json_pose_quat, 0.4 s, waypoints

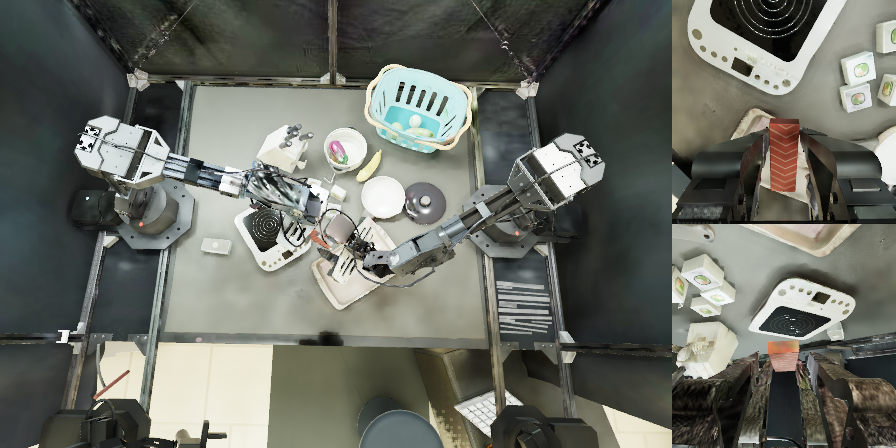R -99 2 147, 37 66 -65, -87 50 1, 40. L -77 44 142, 0 0 -100, 89 -46 0, 24. Camera -304 -18 1020, 27 0 -96, 2 -100 1
{"right": {"position": [-0.099, 0.002, 0.147], "rotation": [0.361, -0.454, 0.786, 0.214], "gripper": 0.040}, "left": {"position": [-0.077, 0.044, 0.142], "rotation": [0.002, -0.856, -0.518, -0.001], "gripper": 0.024}}

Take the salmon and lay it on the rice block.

{"right": {"position": [-0.103, -0.004, 0.152], "rotation": [0.360, -0.454, 0.786, 0.214], "gripper": 0.042}, "left": {"position": [-0.073, 0.053, 0.141], "rotation": [0.002, -0.856, -0.517, 0.000], "gripper": 0.012}}
